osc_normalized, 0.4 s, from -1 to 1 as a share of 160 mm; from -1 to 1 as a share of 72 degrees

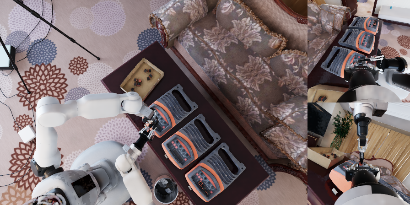R 591 85 160, 94 34 -9, 34 -82 46, 21. L 592 86 169, 22 -41 -88, -91 -40 -4, 19. Camera 500 -24 1447, 11 16 -98, 84 -55 0

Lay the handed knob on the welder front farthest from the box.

[0.001, -0.001, 0.002, 0.000, -0.001, -0.002, 0.87, -0.002, -0.005, 0.004, -0.002, 0.000, 0.002, 0.37]
